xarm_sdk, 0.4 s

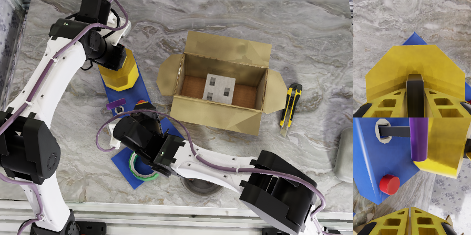R 325 115 113, 81 24 -53, 51 15 85, 0. L 456 199 148, 33 -13 -93, -38 -92 -1, 14. Camera -3 -5 935, 35 3 -94, 4 -100 -2
right.set_servo_cartesian([325.5, 115.2, 113.1, 121.8, -0.1, 106.4])
right.set_gripper_position(0)
left.set_servo_cartesian([455.8, 199.0, 148.2, -179.4, -20.8, -22.8])
left.set_gripper_position(126)

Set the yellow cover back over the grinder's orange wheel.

right.set_servo_cartesian([325.6, 115.2, 113.3, 121.8, -0.1, 106.4])
left.set_servo_cartesian([451.5, 199.4, 159.6, -179.5, -23.2, -23.3])
left.set_gripper_position(0)
